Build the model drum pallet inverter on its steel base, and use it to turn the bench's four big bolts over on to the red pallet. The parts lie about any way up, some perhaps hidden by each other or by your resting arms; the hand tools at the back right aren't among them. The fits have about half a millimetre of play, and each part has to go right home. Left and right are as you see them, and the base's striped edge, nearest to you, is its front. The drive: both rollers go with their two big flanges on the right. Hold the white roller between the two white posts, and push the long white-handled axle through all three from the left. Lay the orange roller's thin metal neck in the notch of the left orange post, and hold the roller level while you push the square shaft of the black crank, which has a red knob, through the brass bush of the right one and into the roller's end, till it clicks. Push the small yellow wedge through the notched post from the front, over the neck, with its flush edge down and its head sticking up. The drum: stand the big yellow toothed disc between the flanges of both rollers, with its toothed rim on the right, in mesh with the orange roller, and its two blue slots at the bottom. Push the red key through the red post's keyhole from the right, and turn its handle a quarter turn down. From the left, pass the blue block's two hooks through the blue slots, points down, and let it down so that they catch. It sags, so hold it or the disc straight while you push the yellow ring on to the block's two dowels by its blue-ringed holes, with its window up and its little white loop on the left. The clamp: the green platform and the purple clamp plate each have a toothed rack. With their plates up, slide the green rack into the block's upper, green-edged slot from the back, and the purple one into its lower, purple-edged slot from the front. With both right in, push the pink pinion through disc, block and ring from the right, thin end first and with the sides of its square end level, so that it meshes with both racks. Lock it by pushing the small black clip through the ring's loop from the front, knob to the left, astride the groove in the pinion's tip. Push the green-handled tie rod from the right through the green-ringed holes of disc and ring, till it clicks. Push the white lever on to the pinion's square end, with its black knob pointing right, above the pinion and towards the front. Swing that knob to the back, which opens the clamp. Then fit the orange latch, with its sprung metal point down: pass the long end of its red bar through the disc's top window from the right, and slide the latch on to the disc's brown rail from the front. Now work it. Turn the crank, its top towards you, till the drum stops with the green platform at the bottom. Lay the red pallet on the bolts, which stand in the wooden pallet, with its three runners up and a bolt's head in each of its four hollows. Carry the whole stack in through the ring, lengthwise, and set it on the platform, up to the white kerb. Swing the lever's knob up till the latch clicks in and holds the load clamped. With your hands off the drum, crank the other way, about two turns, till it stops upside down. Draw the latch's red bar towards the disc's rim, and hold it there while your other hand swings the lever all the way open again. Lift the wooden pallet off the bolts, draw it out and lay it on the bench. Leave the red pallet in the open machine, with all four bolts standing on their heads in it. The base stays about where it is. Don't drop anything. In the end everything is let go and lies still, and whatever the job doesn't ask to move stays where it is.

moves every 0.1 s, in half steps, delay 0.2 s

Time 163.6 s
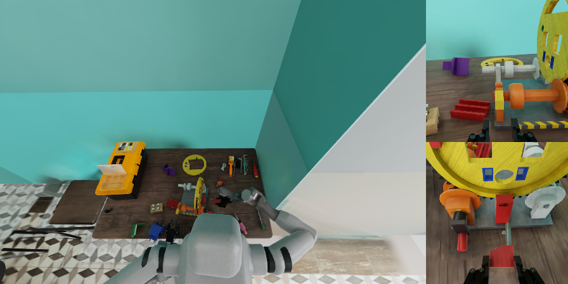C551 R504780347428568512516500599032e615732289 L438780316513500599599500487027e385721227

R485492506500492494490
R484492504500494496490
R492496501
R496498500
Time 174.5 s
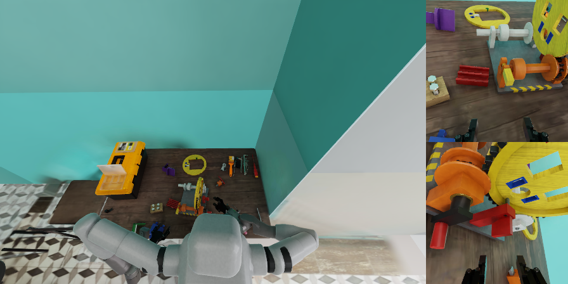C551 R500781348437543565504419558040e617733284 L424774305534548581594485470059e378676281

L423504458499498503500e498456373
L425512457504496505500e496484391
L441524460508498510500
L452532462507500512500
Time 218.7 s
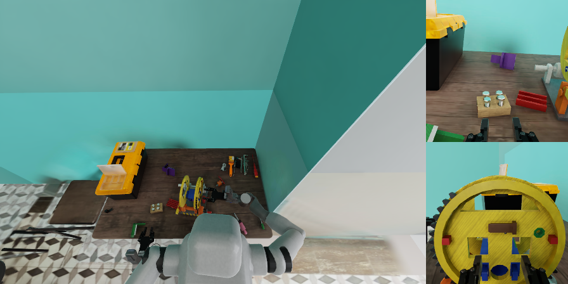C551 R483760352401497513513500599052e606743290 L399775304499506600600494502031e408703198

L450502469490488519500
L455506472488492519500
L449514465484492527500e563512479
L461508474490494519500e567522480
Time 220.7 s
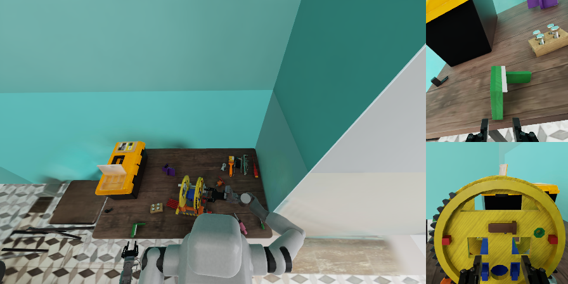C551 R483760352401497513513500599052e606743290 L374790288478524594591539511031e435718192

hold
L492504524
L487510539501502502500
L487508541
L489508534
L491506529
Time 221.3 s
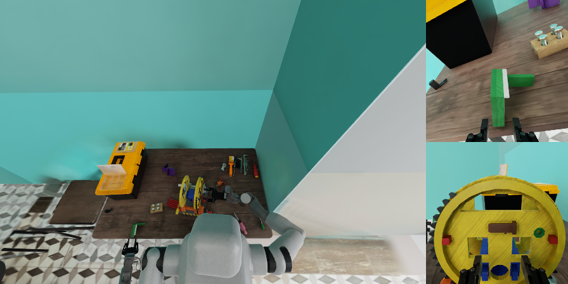C551 R483760352401497513513500599052e606743290 L372791293478524595591540511031e433721193

L494506524
L496506518
L499506513
L499504513
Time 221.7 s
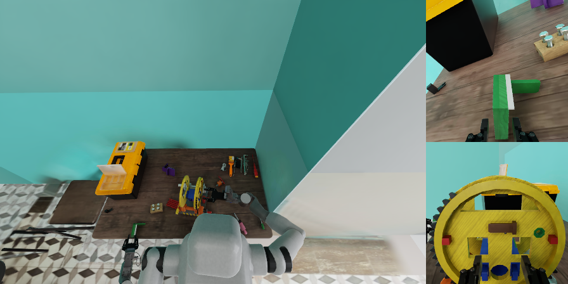C551 R483760352401497513513500599052e606743290 L370792298478524595591540511031e431724195

L499506515
L500506517
L499506515
L499504509500502500469
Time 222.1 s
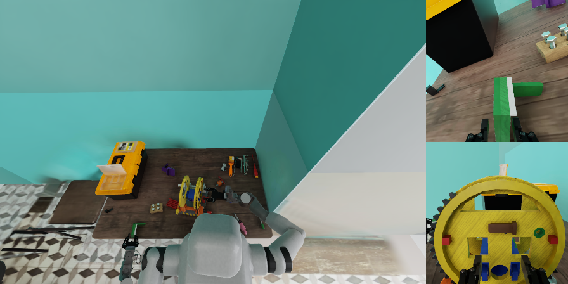C551 R483760352401497513513500599052e606743290 L370793300478524595591540511031e430725196

L501502504500502500469
L503502501500502500482
L503502501500502500484
L501502502500500500484
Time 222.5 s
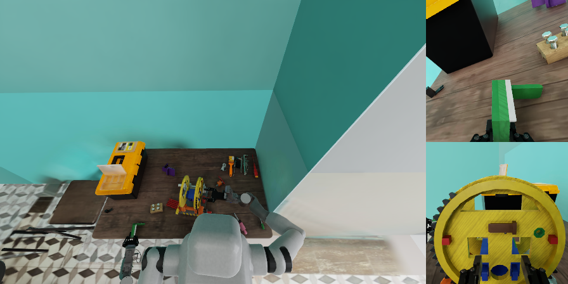C551 R483760352401497513513500599052e606743290 L369793301479524595591541510018e429726196

L501502502499500498484
hold
L503502501
L503502501
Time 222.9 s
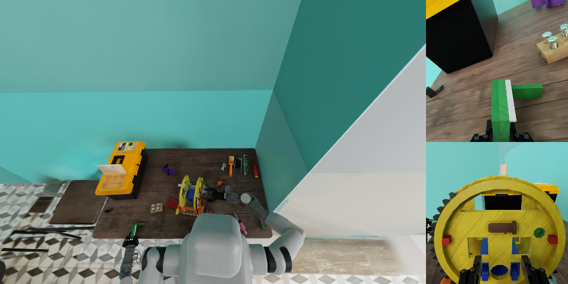C551 R483760352401497513513500599052e606743290 L369793301479523595591540510018e429726196

L503502501
L503502501
L503502501
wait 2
L523470523505510496490
L543438548508518493490
L545436558511522494490
L540454556509522497490
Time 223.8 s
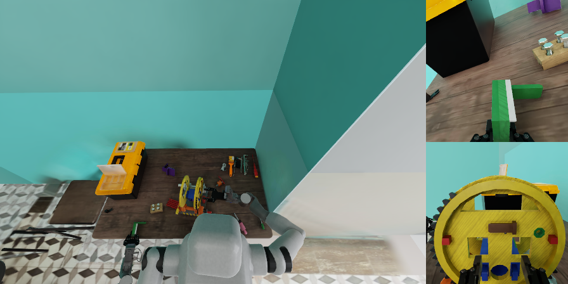C551 R483760352401497513513500599052e606743290 L374788306486522597593537505018e427725196

L537464555508520497490
L521476535506510498490e492510507
L523478539506512500490e491516510
L527472550508516499490
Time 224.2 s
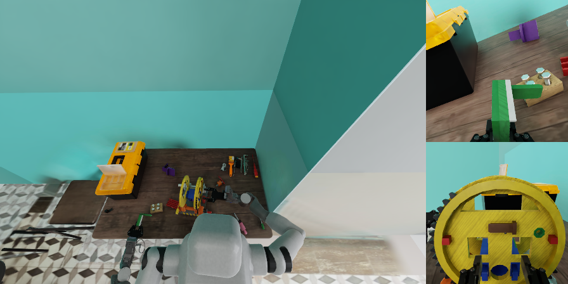C551 R483760352401497513513500599052e606743290 L382781316499518598594534494018e421724197

L532466563510518498490
L519478540506510500490
L521480539504510500490
L528478552504516500490
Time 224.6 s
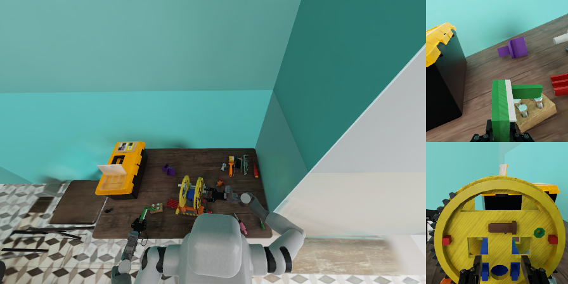C551 R483760352401497513513500599052e606743290 L387777325509514599593534487018e417726201

L537468565507520502490
L522478541504512500490
L522480541504510500490
L526480554505514502490e479524529
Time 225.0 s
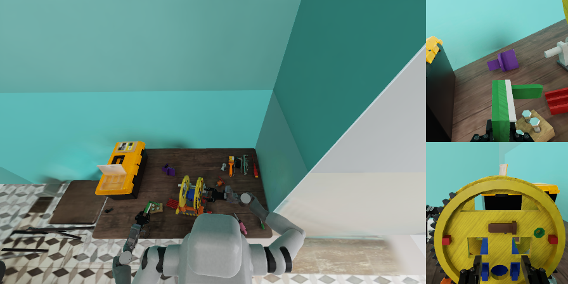C551 R483760352401497513513500599052e606743290 L392773334520512597591534478018e411729205

L535472566506518504490
L517478541505508502490
L519480540504508505490
L528480554503514508490
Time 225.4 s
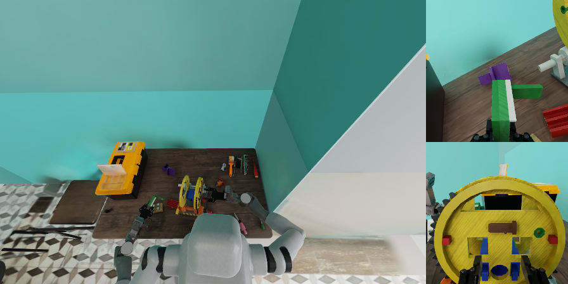C551 R483760352401497513513500599052e606743290 L398770343528510595588536470018e406732211

L535470566505516507490
L520480542504510505490
L519482540504508505490
L526480552501512508490
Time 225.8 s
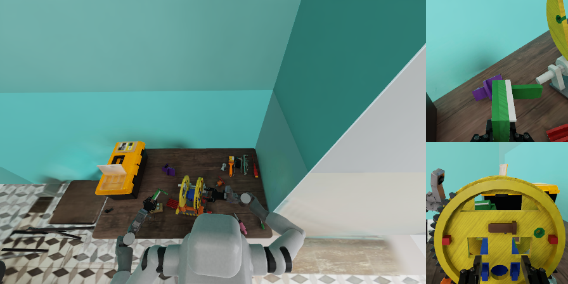C551 R483760352401497513513500599052e606743290 L403766353536510593584540463018e401734218

L534472564502514510490
L522480541503508508490e485514533
L523482540503508508490e487514535
L530480553500510511490
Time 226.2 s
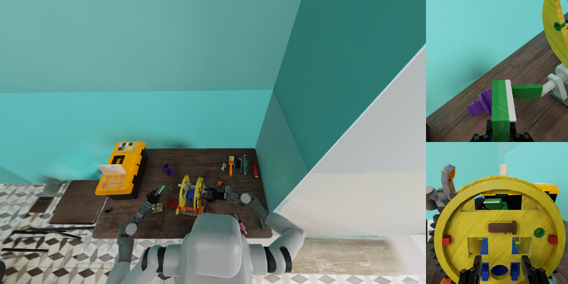C551 R483760352401497513513500599052e606743290 L409764362542513590578545457018e395736225

L536472563501514515490
L523476539503508509490
L523480539500506511490
L531484550495510515490
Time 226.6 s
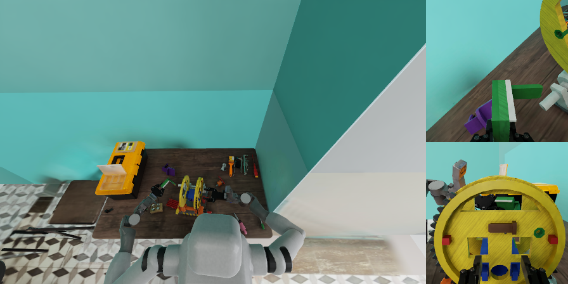C551 R483760352401497513513500599052e606743290 L414761371547517587572549451018e391737233

L542468561498514518490
L525476540502508512490
L526480537499506513490
L535484549492508520490
